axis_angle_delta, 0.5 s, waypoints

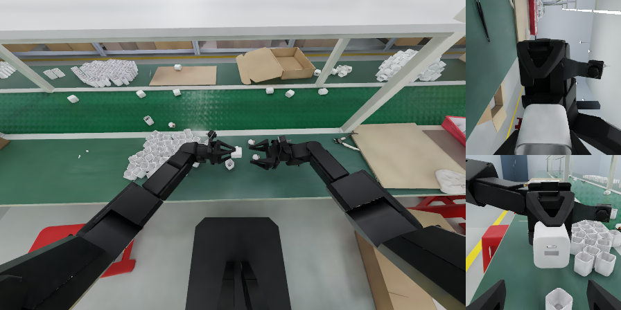R 475 -52 150, 0 100 -1, 100 0 -1, 60. L 483 25 156, 1 -100 0, 0 0 100, 34. Base. Camera 216 24 593, 50 0 -86, 0 -100 -1

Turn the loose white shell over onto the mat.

right position: 0.8 3.0 0.4; rotation: -0.63 -0.43 -0.65 0.9; gripper: 6.0
left position: -0.2 0.0 -0.3; rotation: 0.79 -0.14 -0.59 1.3; gripper: 2.8
base: 0.0 0.0 0.0
